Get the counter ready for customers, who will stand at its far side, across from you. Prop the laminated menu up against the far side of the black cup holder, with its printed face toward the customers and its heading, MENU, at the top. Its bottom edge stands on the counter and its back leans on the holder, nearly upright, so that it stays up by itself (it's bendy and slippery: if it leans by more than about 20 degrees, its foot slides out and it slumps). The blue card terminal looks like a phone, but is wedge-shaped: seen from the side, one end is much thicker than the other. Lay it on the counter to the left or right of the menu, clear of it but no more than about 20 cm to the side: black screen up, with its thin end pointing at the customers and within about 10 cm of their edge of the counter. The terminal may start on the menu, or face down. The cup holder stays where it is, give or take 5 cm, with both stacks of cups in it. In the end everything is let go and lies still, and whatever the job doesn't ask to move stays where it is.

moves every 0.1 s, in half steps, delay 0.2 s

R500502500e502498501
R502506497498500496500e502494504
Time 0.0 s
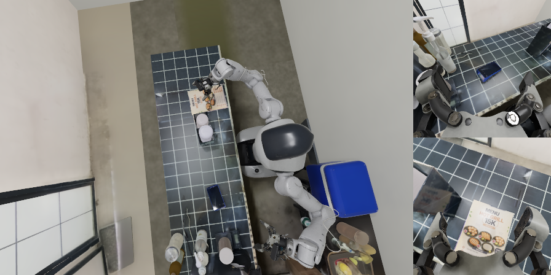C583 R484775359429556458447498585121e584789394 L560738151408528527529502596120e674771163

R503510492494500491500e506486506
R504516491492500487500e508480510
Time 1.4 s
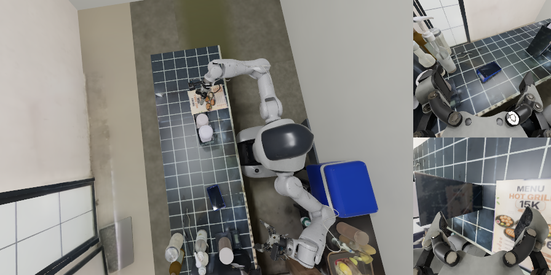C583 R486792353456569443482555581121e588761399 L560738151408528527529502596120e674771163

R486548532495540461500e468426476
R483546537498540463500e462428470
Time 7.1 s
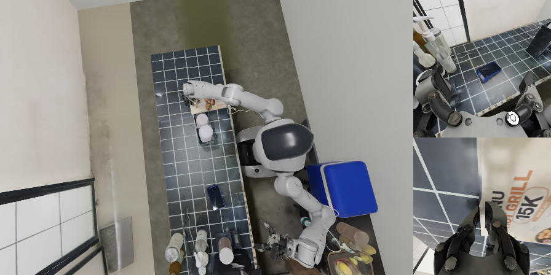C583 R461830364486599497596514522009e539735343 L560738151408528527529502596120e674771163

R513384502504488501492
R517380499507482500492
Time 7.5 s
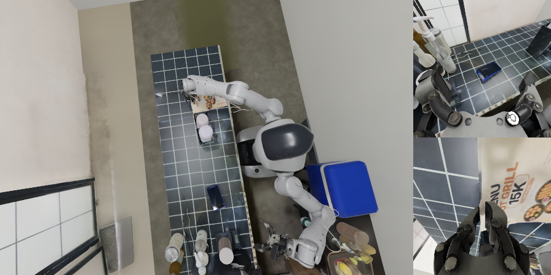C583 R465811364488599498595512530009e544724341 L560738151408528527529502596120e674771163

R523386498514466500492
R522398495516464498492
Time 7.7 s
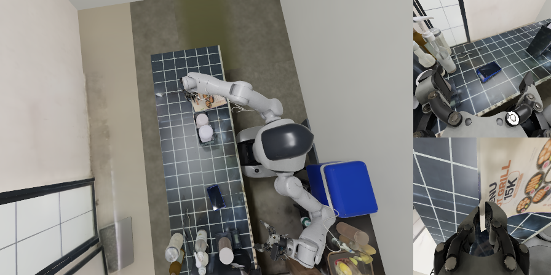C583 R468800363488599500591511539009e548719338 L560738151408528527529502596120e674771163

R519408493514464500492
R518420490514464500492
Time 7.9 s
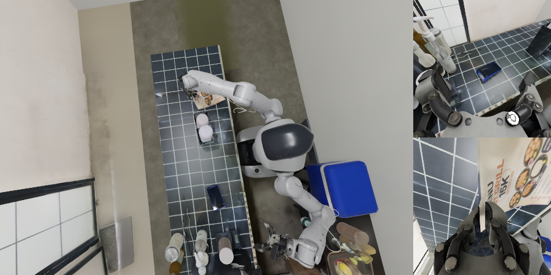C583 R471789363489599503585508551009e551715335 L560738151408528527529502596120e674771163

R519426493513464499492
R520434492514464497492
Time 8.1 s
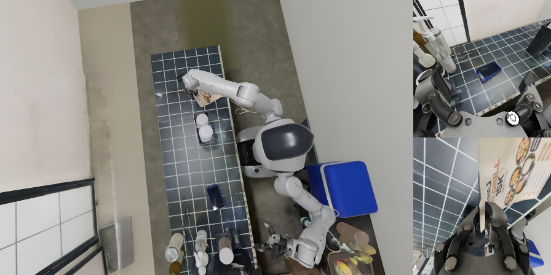C583 R473781362488599507577505563009e554712333 L560738151408528527529502596120e674771163

R519436493514464500492
R517440489514464500492e533474493
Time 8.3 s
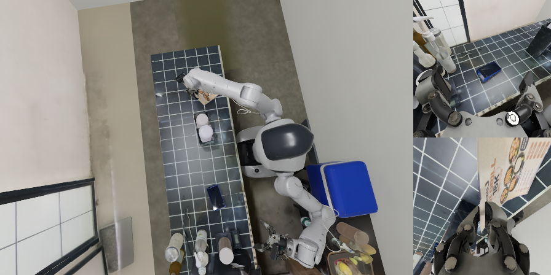C583 R476774361488599510568500573009e557709331 L560738151408528527529502596120e674771163

R515442488514464497492e532478495
R509444482513464499492
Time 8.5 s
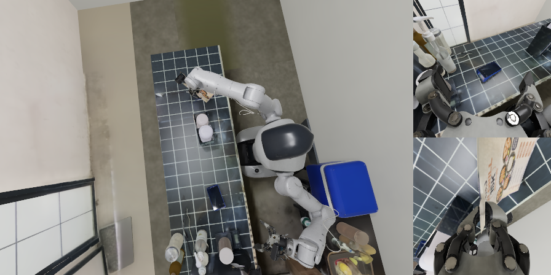C583 R478768361487598514558496582009e559707329 L560738151408528527529502596120e674771163

R507444486514464500492
R505444482514464500492
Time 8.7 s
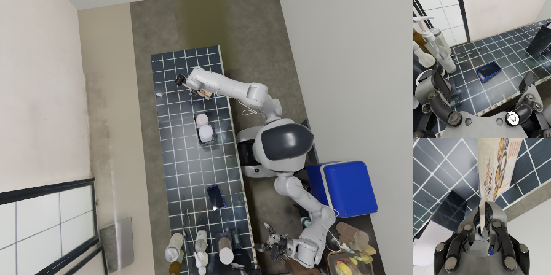C583 R480763360487598517546491588009e562704329 L560738151408528527529502596120e674771163

R501446479515464503492
R497448479515464503492
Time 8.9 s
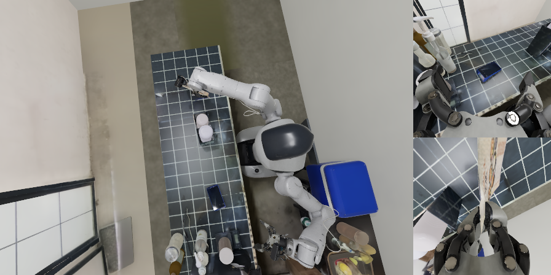C583 R481758358485597520533486593009e565703327 L560738151408528527529502596120e674771163

R494450477516464501492
R488452475518464502492
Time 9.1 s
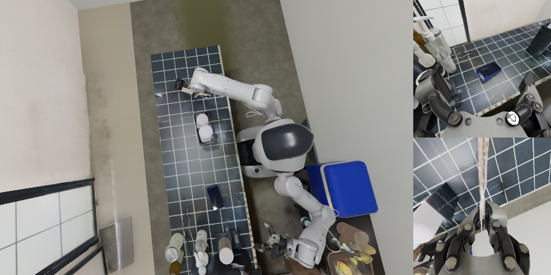C583 R482753357481595523521481596009e567702326 L560738151408528527529502596120e674771163

R483454472517464504492
R475456469517466507492
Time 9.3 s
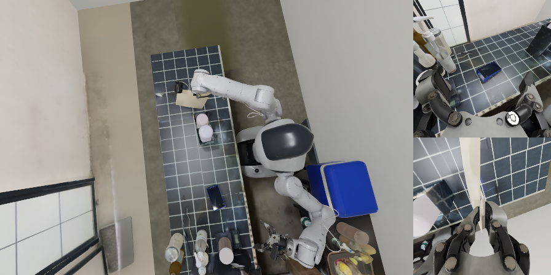C583 R481749355478594526508475596009e568701324 L560738151408528527529502596120e674771163

R471458467517466507492
R463462461517464507492
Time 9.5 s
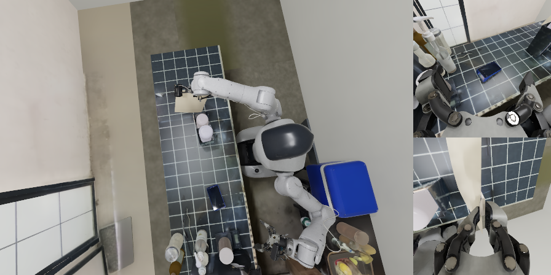C583 R479745353473592529495469595009e570700322 L560738151408528527529502596120e674771163

R457466460519466508492
R452472457519466508492
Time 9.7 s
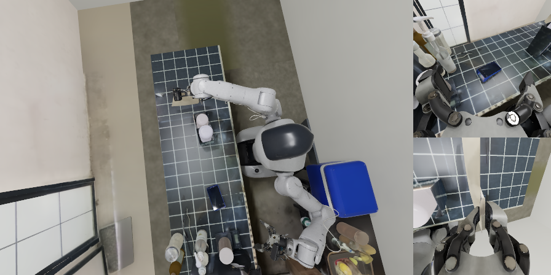C583 R476741350467589530484463591009e570700321 L560738151408528527529502596120e674771163

R447476453518466509492
R468486472510480507492
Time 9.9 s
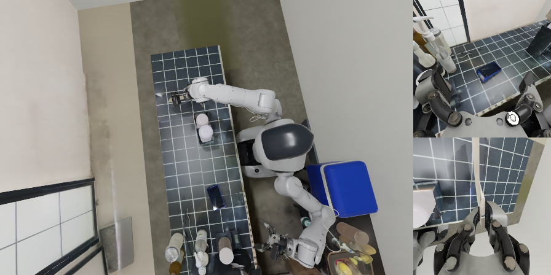C583 R472738346461586532474456586009e569701319 L560738151408528527529502596120e674771163

R473492468509480504492
R462490459516470505492
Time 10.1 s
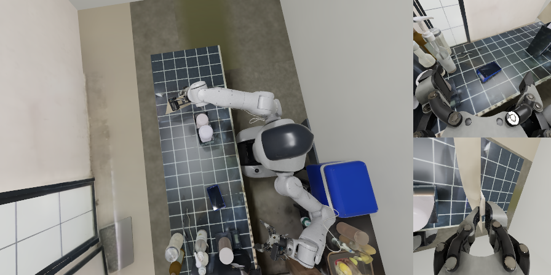C583 R467736342455583532466451580009e568702317 L560738151408528527529502596120e674771163

R460492448514464507492
R467496448514464507492
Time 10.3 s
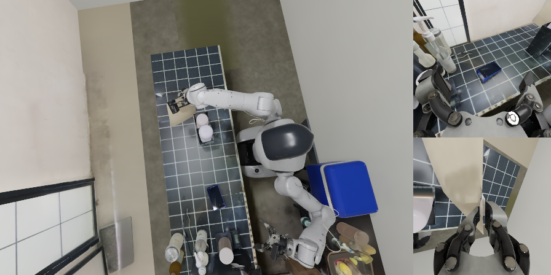C583 R464735340451581531460447575009e568702316 L560738151408528527529502596120e674771163

R475502448514464504492
R480506446512462503492e512492503
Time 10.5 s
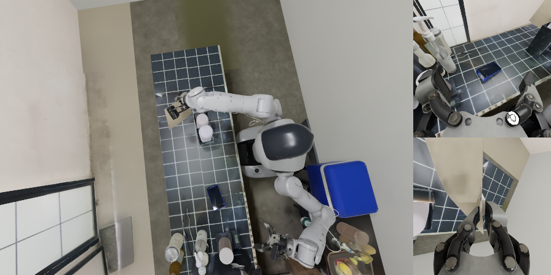C583 R460735334444578528452442566009e568703314 L560738151408528527529502596120e674771163

R485510447512462503492e517488514
R490516443508462503492
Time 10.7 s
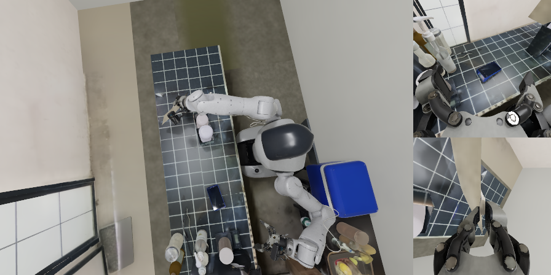C583 R457735330439576524445438556009e569702313 L560738151408528527529502596120e674771163

R497520443509462501492
R500524445509464501492
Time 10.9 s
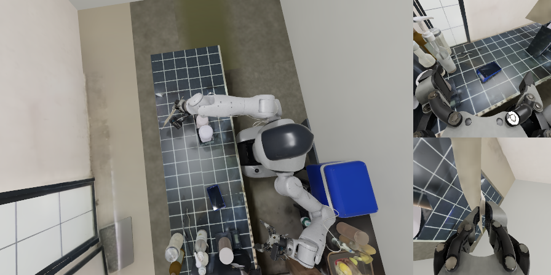C583 R455737324435574518438435544009e571701314 L560738151408528527529502596120e674771163

R504528443509462501492e516488523
R508530443510462499492e513486535
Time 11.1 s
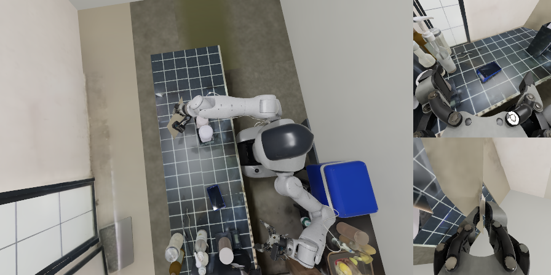C583 R454739319433573512433433533009e572701314 L560738151408528527529502596120e674771163

R510530437506462499492
R508530443507464500492
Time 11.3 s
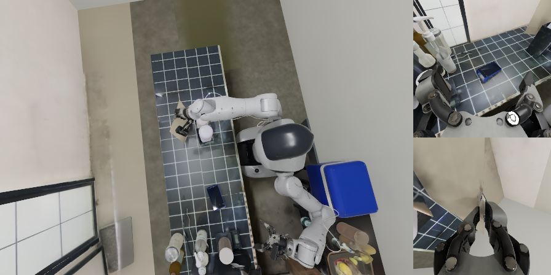C583 R455742314432573506429432520009e574700315 L560738151408528527529502596120e674771163

R505518467504478501492
R505516474504484501492
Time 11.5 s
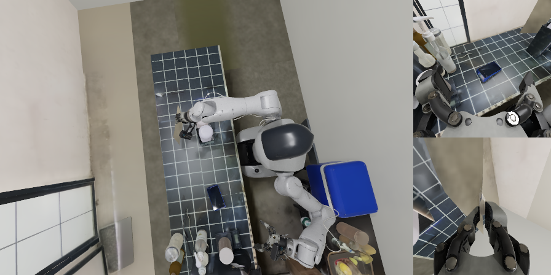C583 R455746308431573498427432508009e574699317 L560738151408528527529502596120e674771163

R503516471506480502492e497498522
R504518469504480501492e495498526
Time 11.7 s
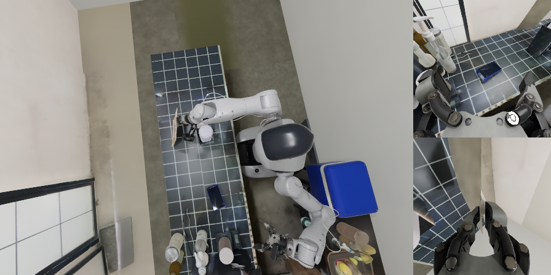C583 R456748305432573494427432501009e574699318 L560738151408528527529502596120e674771163

R503514473500484500492
R502508487500492500492
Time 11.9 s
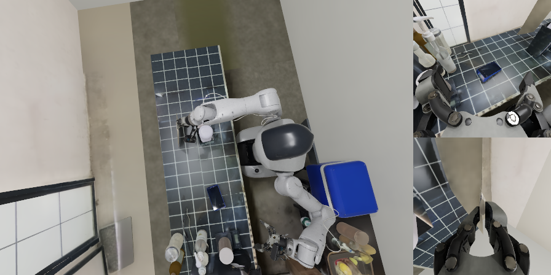C583 R456749302432573491427431494009e574699319 L560738151408528527529502596120e674771163

R501506491500494500492
R501508491502492501492
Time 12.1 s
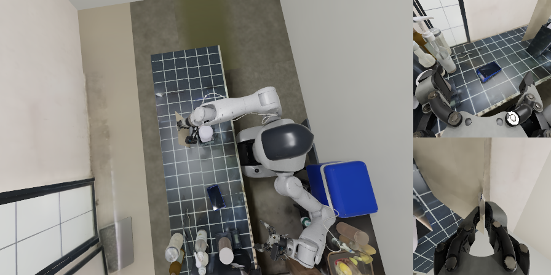C583 R456751300433573488428432490009e574699321 L560738151408528527529502596120e674771163

R501510491502492501492
R501508491502494501492
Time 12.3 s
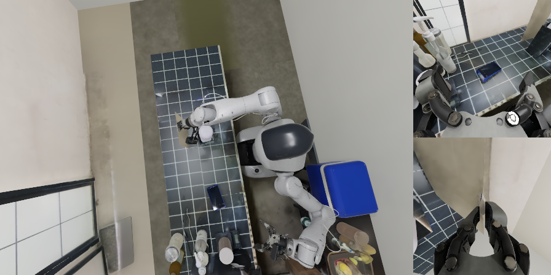C583 R456751299433573487428432488009e574699321 L560738151408528527529502596120e674771163

R499508490502494501492
R500508488502494501492
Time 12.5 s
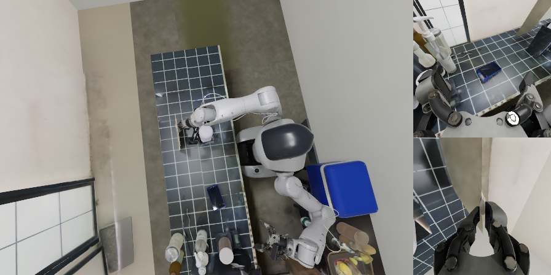C583 R456753298433573486429432486009e574699321 L560738151408528527529502596120e674771163

R501508491501494498492
R501502496
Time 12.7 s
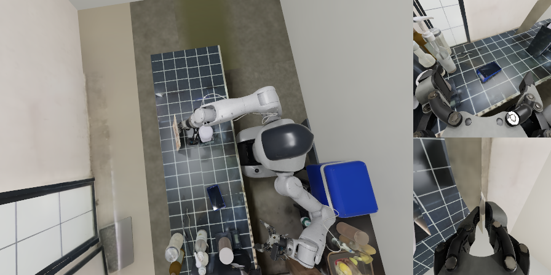C583 R456753297433573485429431484009e573699321 L560738151408528527529502596120e674771163

hold
hold
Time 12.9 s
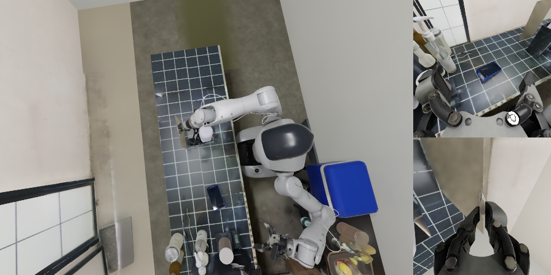C583 R456754297434573484429432482009e573699321 L560738151408528527529502596120e674771163

hold
hold
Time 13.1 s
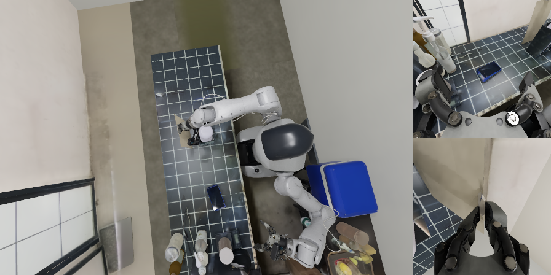C583 R456754297434573484429432482009e573699322 L560738151408528527529502596120e674771163

hold
hold
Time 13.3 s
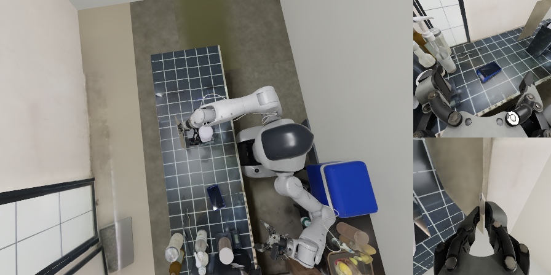C583 R456754296434573484429432482009e573699322 L560738151408528527529502596120e674771163

hold
hold
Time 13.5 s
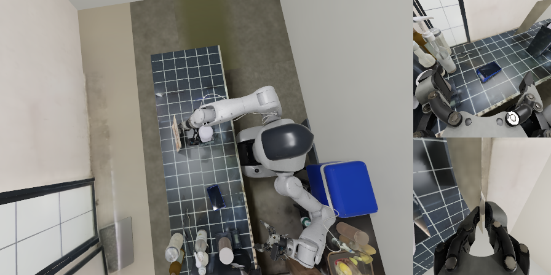C583 R456754296434573484429432482009e573699322 L560738151408528527529502596120e674771163

hold
hold
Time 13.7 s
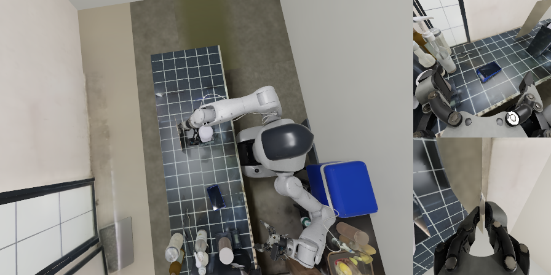C583 R456754296434573484429432482009e573699322 L560738151408528527529502596120e674771163

hold
hold
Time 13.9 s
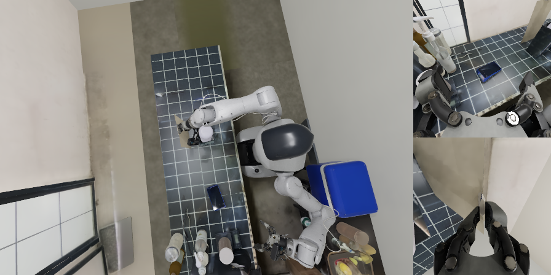C583 R456754296434573484429432482009e573699322 L560738151408528527529502596120e674771163

hold
hold
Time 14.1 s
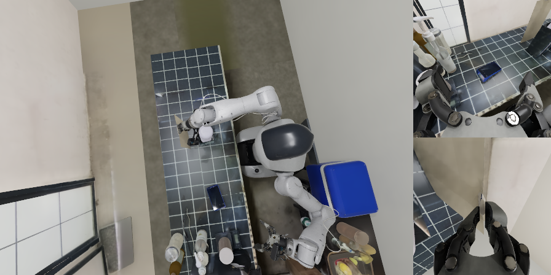C583 R456754296434573484429432482009e573699322 L560738151408528527529502596120e674771163

hold
hold
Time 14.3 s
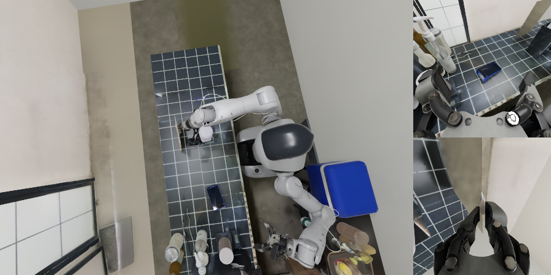C583 R456754296434573484429432482009e573699322 L560738151408528527529502596120e674771163

hold
hold
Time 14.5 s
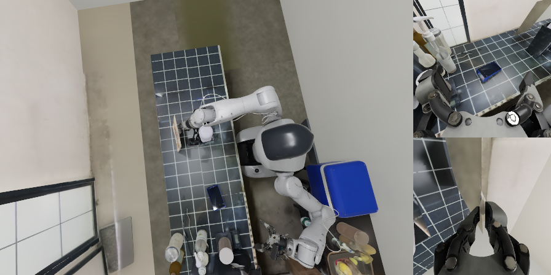C583 R456754296434573484429432482009e573699322 L560738151408528527529502596120e674771163

hold
hold
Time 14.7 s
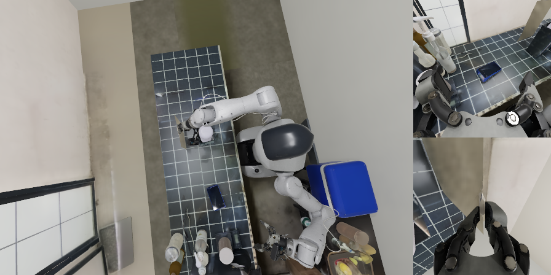C583 R456754296434573484429432482009e573699322 L560738151408528527529502596120e674771163

hold
hold
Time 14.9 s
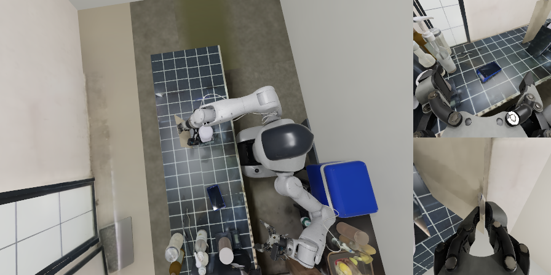C583 R456754296434573484429432482009e573699322 L560738151408528527529502596120e674771163

hold
hold
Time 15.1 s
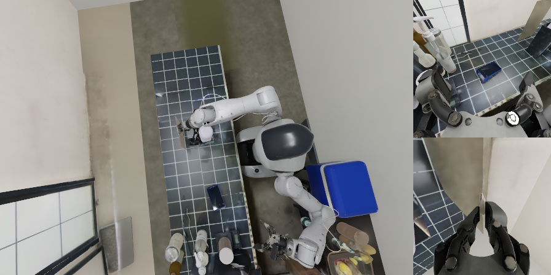C583 R456754296434573484429432482009e573699322 L560738151408528527529502596120e674771163

hold
hold
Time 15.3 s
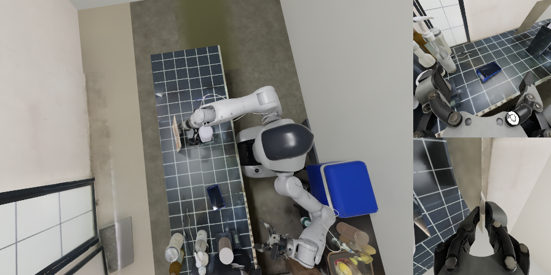C583 R456754296434573484429432482009e573699322 L560738151408528527529502596120e674771163

hold
hold
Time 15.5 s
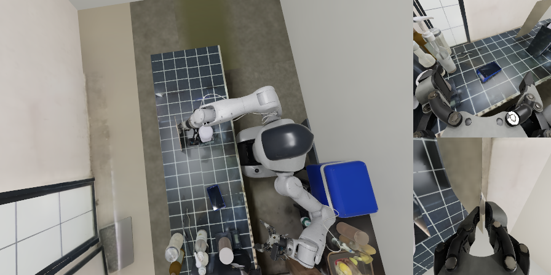C583 R456754296434573484429432482009e573699322 L560738151408528527529502596120e674771163

hold
hold
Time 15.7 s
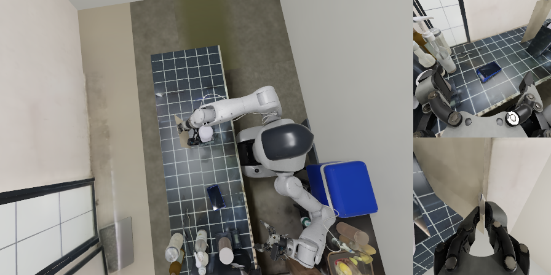C583 R456754296434573484429432482009e573699322 L560738151408528527529502596120e674771163

hold
hold
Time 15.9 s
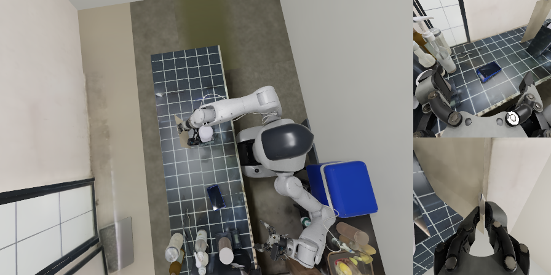C583 R456754296434573484429432482009e573699322 L560738151408528527529502596120e674771163

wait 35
R512510503501502503492
R527518506
R541518507
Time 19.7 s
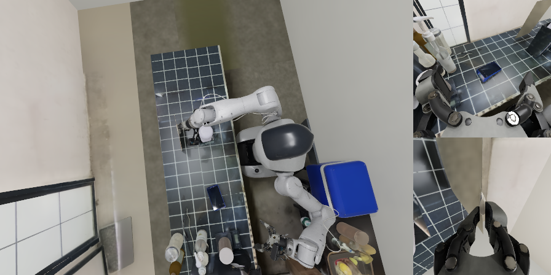C583 R456754297433573484429432482009e574699322 L560738151408528527529502596120e674771163

R541510507
R541506507
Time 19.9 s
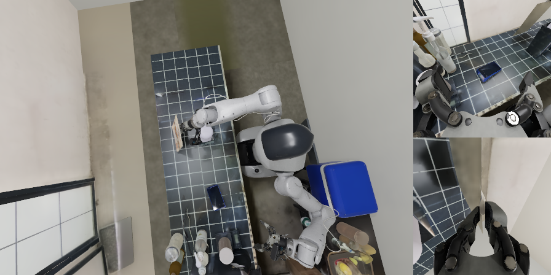C583 R460756297433573484429431483009e576697322 L560738151408528527529502596120e674771163

R542506509
R542504509
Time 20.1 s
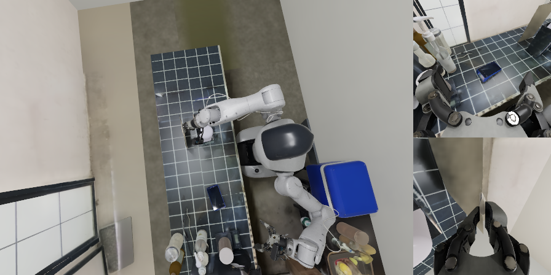C583 R464758298433573485429431482009e580696323 L560738151408528527529502596120e674771163

R542502509
R542502509
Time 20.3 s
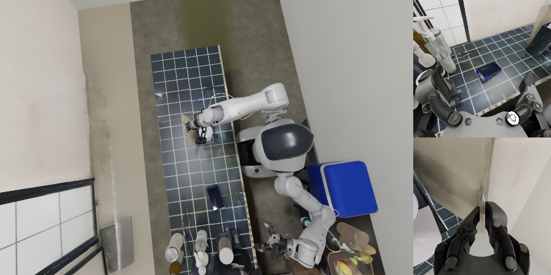C583 R468758299433573485429431482009e584695323 L560738151408528527529502596120e674771163

R542500509
R542500509
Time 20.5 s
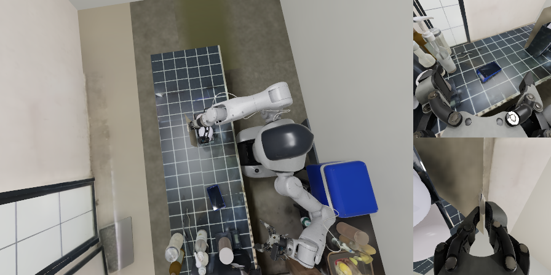C583 R472759300433573485429431482009e588694324 L560738151408528527529502596120e674771163

R542498509
R543500507
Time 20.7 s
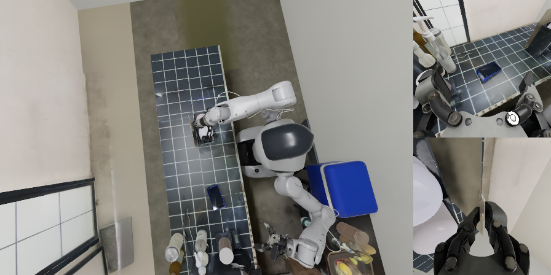C583 R476759301433573485429431482009e592693325 L560738151408528527529502596120e674771163

R543498507
R538498508
